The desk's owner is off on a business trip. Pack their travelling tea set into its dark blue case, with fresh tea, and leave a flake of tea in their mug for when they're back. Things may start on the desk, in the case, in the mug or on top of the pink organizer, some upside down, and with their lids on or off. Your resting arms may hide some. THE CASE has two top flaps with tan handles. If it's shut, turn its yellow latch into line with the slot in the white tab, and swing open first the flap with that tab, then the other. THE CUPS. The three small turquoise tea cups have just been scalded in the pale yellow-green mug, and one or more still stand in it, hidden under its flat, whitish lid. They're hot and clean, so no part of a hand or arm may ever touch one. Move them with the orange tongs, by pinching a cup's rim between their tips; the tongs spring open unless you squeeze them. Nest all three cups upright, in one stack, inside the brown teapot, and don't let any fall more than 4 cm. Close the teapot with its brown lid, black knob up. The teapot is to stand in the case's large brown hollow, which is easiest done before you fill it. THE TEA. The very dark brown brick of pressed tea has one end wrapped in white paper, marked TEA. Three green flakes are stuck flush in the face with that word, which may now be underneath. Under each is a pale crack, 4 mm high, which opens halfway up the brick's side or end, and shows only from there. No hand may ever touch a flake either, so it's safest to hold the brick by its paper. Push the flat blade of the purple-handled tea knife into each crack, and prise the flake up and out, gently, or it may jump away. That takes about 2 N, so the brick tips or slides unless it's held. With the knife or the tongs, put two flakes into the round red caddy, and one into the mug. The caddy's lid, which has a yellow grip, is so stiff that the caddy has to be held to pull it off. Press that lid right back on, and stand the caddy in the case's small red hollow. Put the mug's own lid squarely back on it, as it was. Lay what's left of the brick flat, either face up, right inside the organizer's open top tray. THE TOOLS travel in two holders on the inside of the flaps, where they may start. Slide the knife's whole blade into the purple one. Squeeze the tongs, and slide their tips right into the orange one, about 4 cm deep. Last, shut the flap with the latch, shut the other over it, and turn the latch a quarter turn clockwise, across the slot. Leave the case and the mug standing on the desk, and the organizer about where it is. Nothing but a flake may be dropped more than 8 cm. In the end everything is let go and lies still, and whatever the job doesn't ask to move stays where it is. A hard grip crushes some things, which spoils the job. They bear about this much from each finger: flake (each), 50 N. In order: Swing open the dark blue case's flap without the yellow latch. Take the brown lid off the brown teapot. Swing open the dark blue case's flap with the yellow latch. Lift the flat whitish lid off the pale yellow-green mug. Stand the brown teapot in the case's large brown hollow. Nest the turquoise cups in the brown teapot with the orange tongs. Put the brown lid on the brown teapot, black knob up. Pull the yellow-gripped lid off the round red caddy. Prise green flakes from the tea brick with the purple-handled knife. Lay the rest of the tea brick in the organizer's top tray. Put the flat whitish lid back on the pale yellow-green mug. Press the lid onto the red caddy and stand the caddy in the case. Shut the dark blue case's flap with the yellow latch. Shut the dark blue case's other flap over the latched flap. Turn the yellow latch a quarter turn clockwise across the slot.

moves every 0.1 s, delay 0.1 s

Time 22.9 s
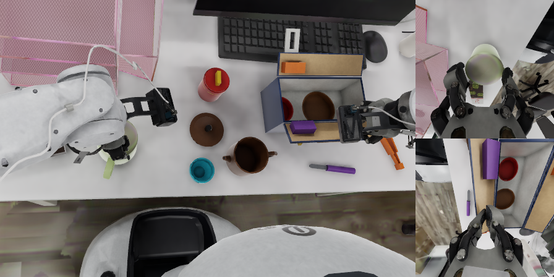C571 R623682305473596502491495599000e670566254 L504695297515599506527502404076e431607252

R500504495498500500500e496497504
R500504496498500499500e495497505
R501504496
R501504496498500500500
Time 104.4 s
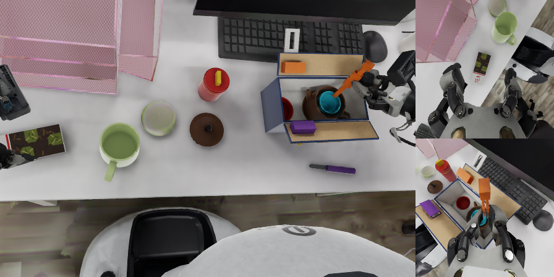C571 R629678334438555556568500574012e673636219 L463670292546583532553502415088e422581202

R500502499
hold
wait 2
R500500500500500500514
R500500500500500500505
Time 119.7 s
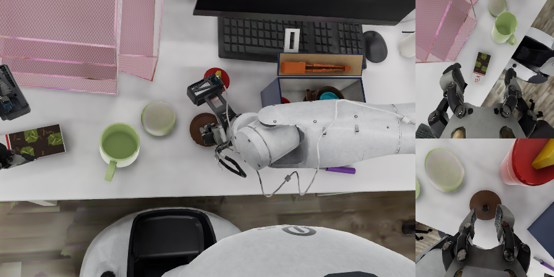C571 R554709309479592532585500553043e637613288 L463670292546583532553502415088e422581202

R499508500e494498503
R499508500e494497503
R500506502
R500503502501500500460
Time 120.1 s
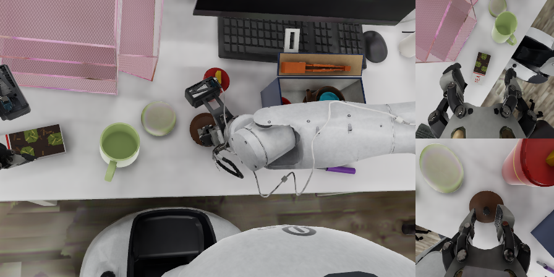C571 R554712309479592532585500553043e635614289 L463670292546583532553502415088e422581202

R500501501500500500460
R500501500500500500471
R500501500500500500487
R500501499500500500487
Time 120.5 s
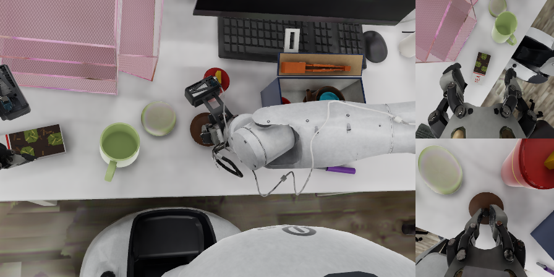C571 R553713310479592533585500553015e636613289 L463670292546583532553502415088e422581203

R501501499500500500487
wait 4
R501489500 L511496505498496501500
R502477500 L522492510496493502500
R506466504 L527491511497495502500
R511462506 L523493510498496502500
R514465507 L519494508498497501500
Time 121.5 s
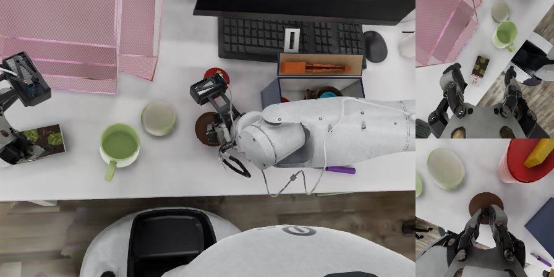C571 R556705309480593532584500554015e639608288 L469668295541586531561500421088e422583206

R515466507 L519494507498497501500
R518466507 L518495508498496502500
R519466507 L519495508498496501500
R512477506 L513496505
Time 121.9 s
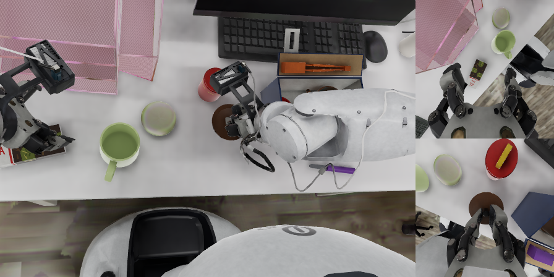C571 R563692310480593532584500553015e647599286 L476666298537588530566498425088e421586211

R514478505 L518496508498497501491
R520475504 L527496513496493503491
R524470508e522473482 L536493515496493502494
R515479506e513480489 L524495509497496501500
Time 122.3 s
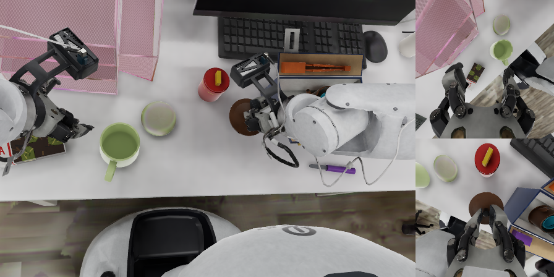C571 R571684312479593531584501554015e654592281 L484665302532590529573497431080e420590219

R518481506 L519496508498497501494
R524480505 L520498510497495502494
R530476509 L525497512497495501500
R518483506 L517497508499497500500
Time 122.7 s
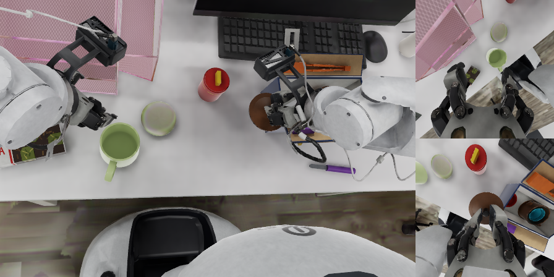C571 R580676313479593531584501554015e662585274 L493664306527592527577495437074e422596230

R520486506 L516498507498496501494
R528486505 L519499509497494502494
R533485509 L524498511497495501500
R527488507 L527500513496494502493e518518536
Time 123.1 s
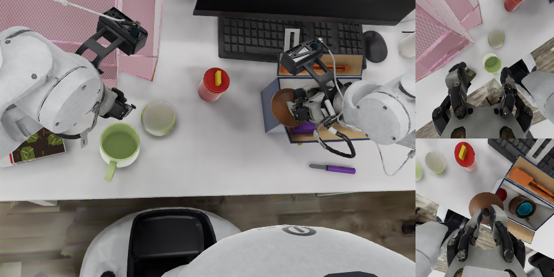C571 R590672315479593532584500554015e669583266 L500664309524594525582494443069e425601241

R523491506 L531501515496492503494e524518542
R515494504e510508485 L526501510497495501500
R514496505e509509487 L524502510497495502490
R515498504 L527504514495492503491
